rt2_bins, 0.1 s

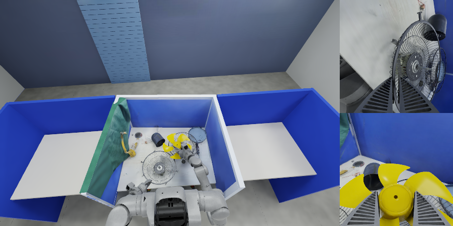R 504 -82 200, 76 34 -55, 41 -91 0, 73. L 229 167 124, 59 -37 -72, 61 -39 69, 10. Camera -115 -13 1421, 63 -1 -77, -5 -100 -3

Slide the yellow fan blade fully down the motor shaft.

0 112 144 128 129 128 135 115 128 128 128 128 128 128 248
